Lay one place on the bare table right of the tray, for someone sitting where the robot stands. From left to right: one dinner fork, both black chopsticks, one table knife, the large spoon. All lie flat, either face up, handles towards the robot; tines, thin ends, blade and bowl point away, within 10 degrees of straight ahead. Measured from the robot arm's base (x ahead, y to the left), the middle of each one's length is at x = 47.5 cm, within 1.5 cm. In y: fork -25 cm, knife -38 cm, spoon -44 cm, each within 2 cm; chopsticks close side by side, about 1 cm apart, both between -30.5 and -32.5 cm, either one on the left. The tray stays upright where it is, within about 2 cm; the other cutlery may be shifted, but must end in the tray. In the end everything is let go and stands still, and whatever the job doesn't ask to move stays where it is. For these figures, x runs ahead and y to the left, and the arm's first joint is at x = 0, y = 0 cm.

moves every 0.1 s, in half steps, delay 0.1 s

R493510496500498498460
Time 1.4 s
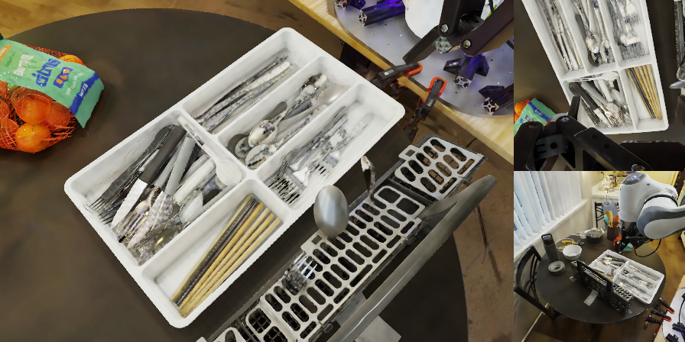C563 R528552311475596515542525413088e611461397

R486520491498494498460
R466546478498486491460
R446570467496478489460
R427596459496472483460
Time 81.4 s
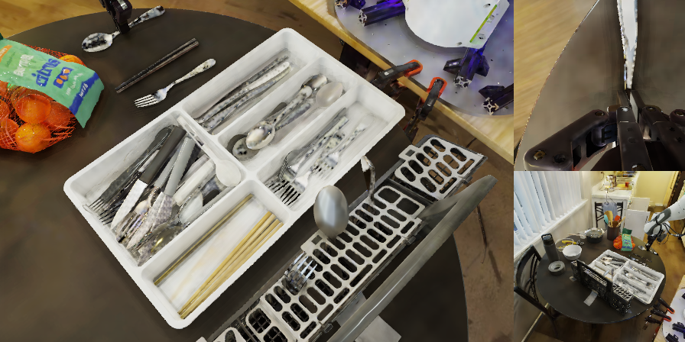C563 R432633400500600499566499425007e527497400

R495512503
R500512502
R500512500
R502512500
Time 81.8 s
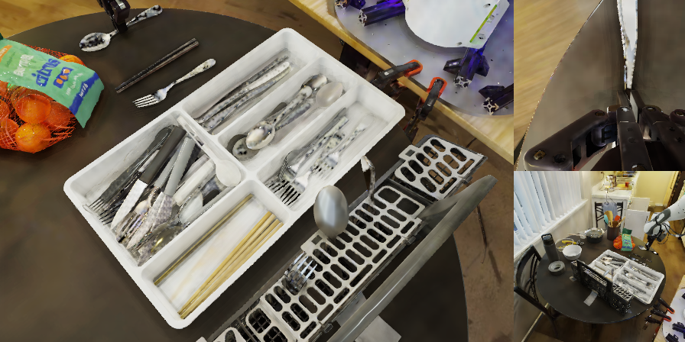C563 R432633400500600499566499425007e527497400

R502512500
R502504500
R502498500
R502496500502500500517
R502496500502500500517
R502494500502500500516
R502492500502500500508
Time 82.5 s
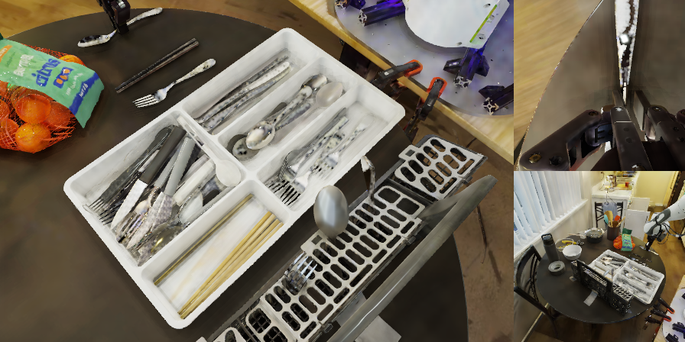C563 R432633400500600499566499425024e527497400

R504470501
R506450501
R515406497
R526370496
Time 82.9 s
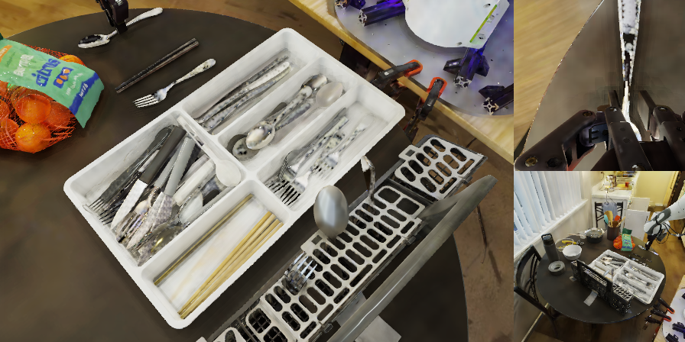C563 R430630400498600499566501425024e529495400

R568370472499498494500
R607382446498498491500
R643422420496498489500
R665456404494500488500
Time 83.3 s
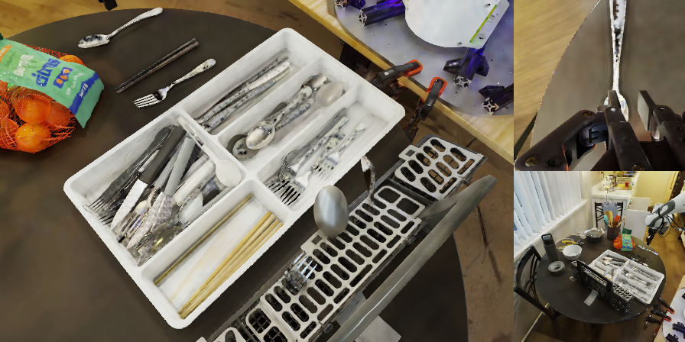C563 R434613396498600499568501427024e536485398

R677478399494502488490
R675488396494504490490
R668488401493504494491
R666486402493506496500
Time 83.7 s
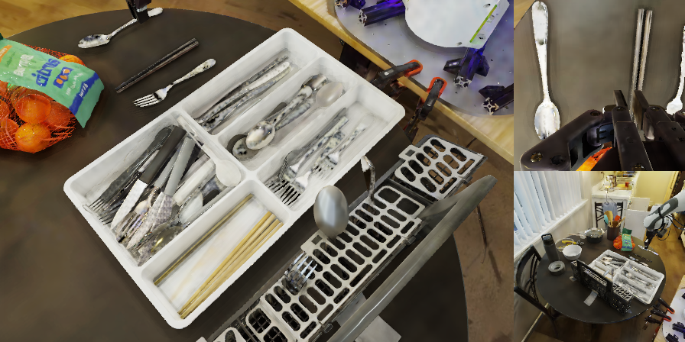C563 R455613380504600497570495428014e546476394

R663484406495506497500
R660482409495506497500
R658482409495506497500
R656482410495506497500
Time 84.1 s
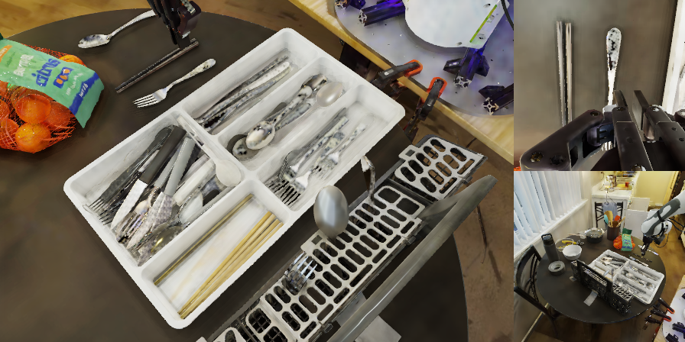C563 R475613365507600494570491429013e556470390

R652494416497504497500
R647506421496504499500
R615538444498506500500
R583566468500508502500
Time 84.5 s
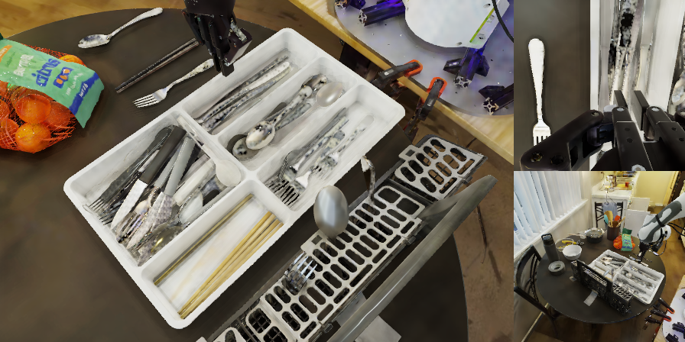C563 R494615351509599492571488431013e562467387

R549570491500508500500
R528568502500508500500
R513556505500508500500
R509544504500506500500
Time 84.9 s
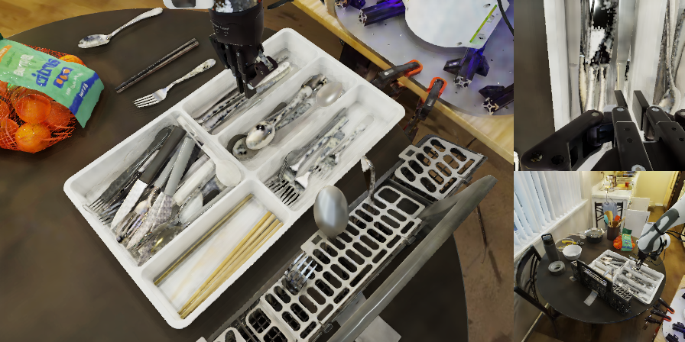C563 R499624350508599491570488430013e559469385

R507528504
R505514503
R503504503
R501498504
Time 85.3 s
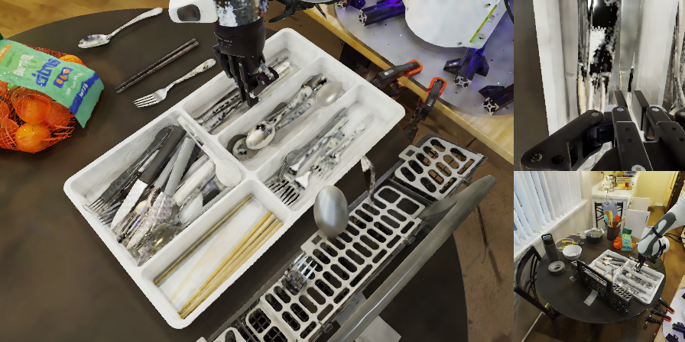C563 R500628350509599490569487429013e556471385

R501498504
R503498505
R503498503
R503498503
R503498503
R503498503
R503498503
R503498503
R504496501
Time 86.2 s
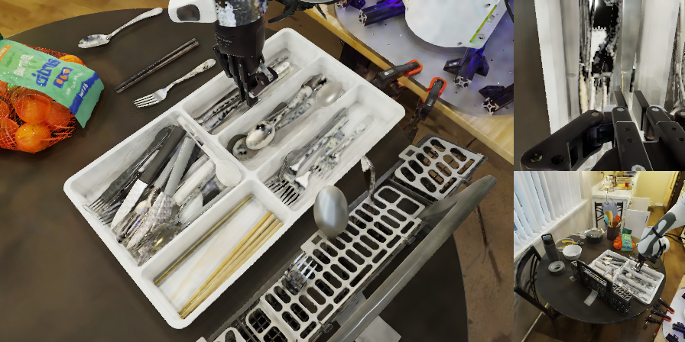C563 R500628350508599491569487428013e556471385

R504496501
R503496503
R503496503
R503496505
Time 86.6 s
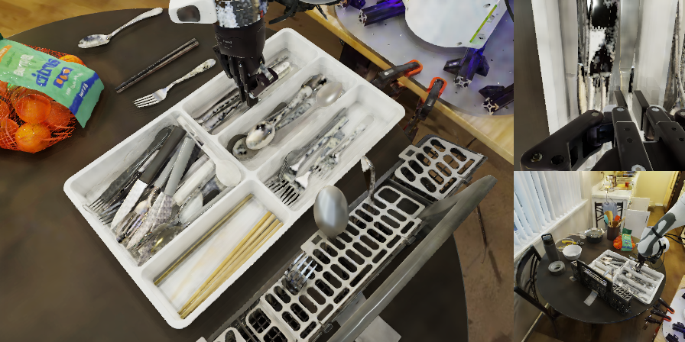C563 R500628350508599491568488428013e556471385

R503496503
R503496503
R503496503
R503496503
R503496503
R503496503
R503496503
R503496503
R502498500
R502500498
R501502496
R501506496
R500510498
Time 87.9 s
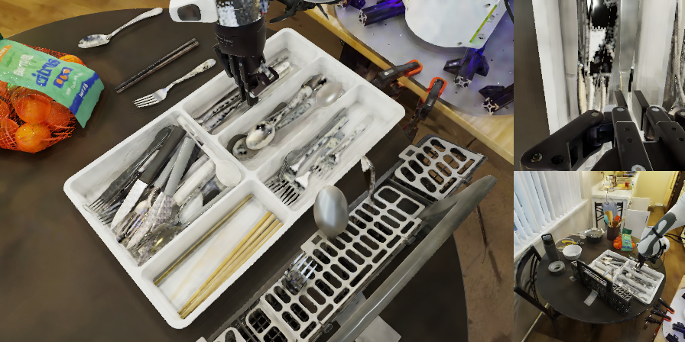C563 R500628350508599491569488428013e556470384

R500512498
R500516500
R500518500
R498520498
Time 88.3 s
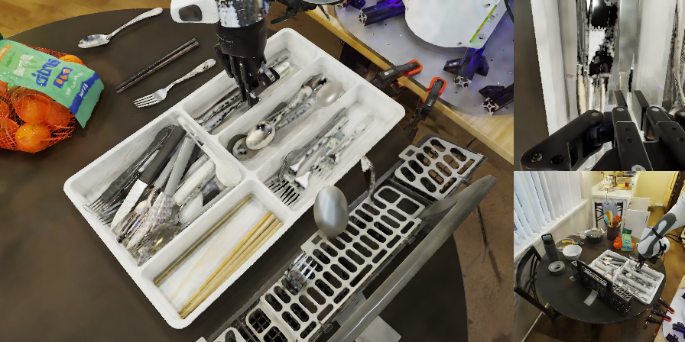C563 R500628350508599491569488428013e556471384

R498522498
R499524496
R497526495
R497526495
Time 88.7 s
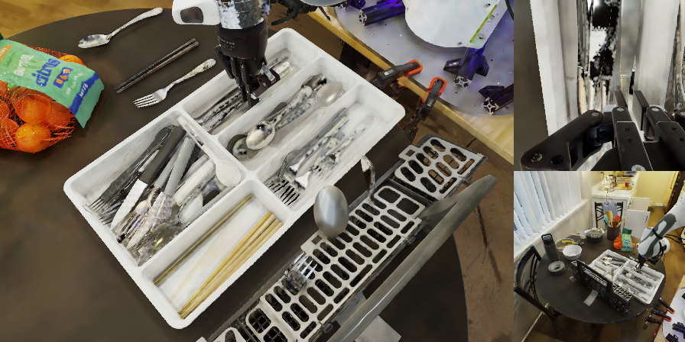C563 R500629350508599491569489428013e555471384

R497526495
R497524495
R495524495
R495522495
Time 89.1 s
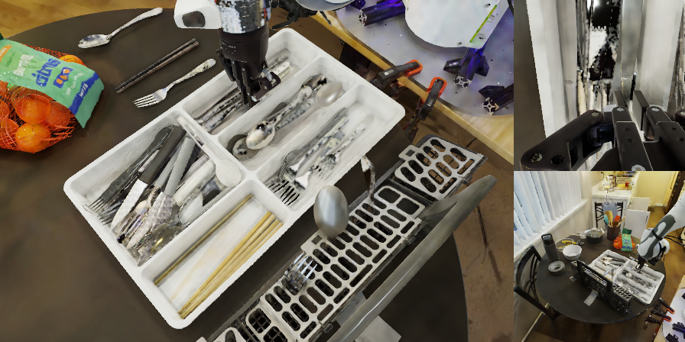C563 R501631350508599492569489428013e554472384

R493518494
R493516494
R493514494
R493514494
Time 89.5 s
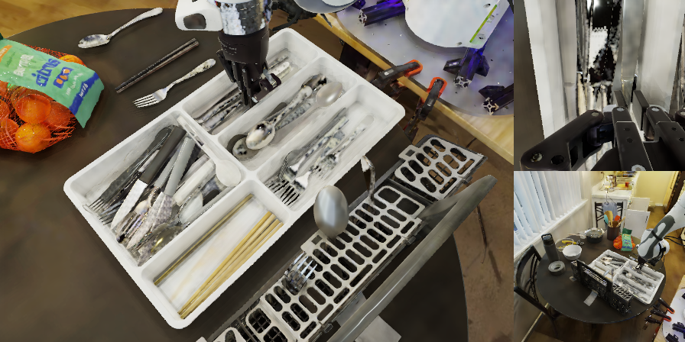C563 R501631350508599492569489428013e553472384

R493514494
R493514494
R493510494
R495508497
R497504497
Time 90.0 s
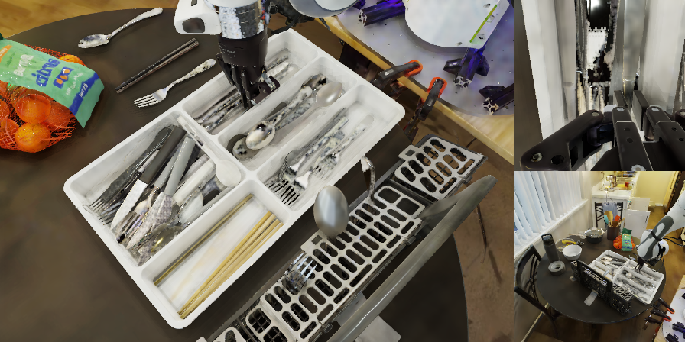C563 R500633350508599491569488428013e552473384

R496502499
hold
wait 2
R498500500
R498500500500500500486
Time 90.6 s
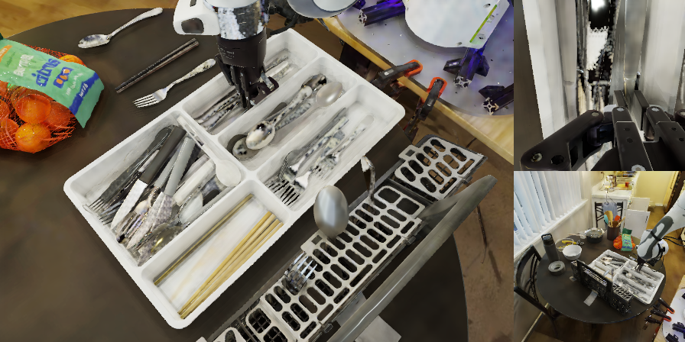C563 R500633350508599491569488428013e552473384

R500500500500500500486
R500500500500500498488
R500500500500500498491
R500500500500500498491
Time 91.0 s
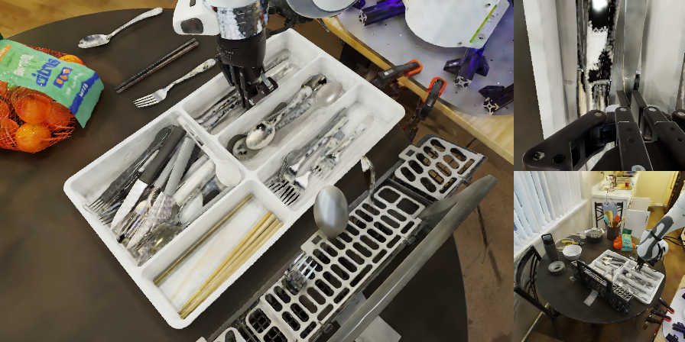C563 R499633350508599491569488428009e551473384

R500500500500500498491
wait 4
R509494504
R512490509500502498491
R516482512
R517476516
R519466517
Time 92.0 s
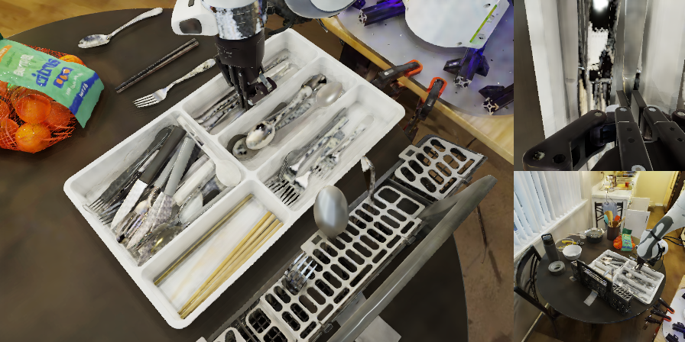C563 R499633350508599491568488428009e551473384

R519458517
R519448517
R520442513
R519434508
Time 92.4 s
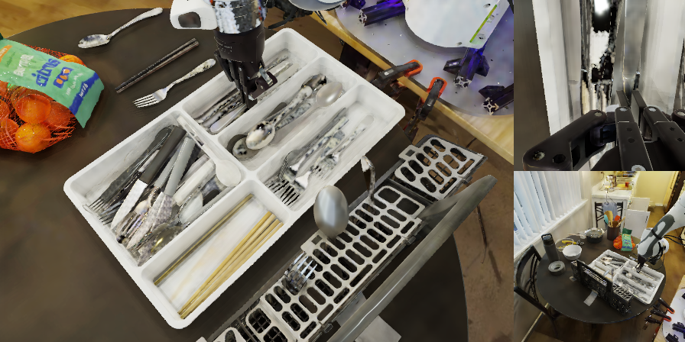C563 R500630351509599492568488428009e555471384

R517430506
R514426503
R512424503
R514440503
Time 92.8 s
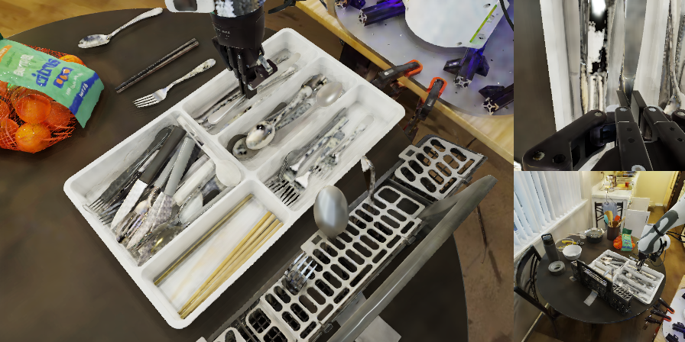C563 R499622351509599492568488427009e560468385

R516458504
R517474506
R517484506
R517488506
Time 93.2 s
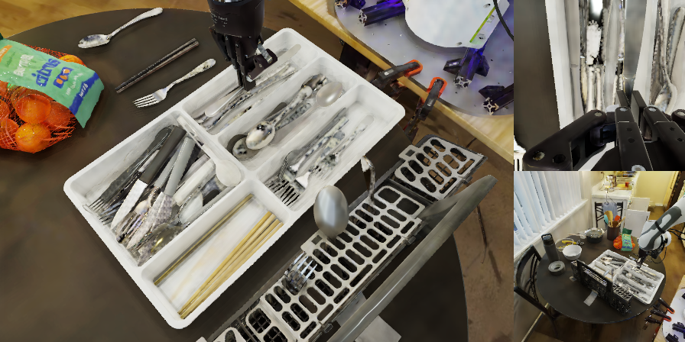C563 R499618351509599493568489427009e564466385

R515486505
R515486505
R515486505
R515486505
R515486505
R513486505
R513486505
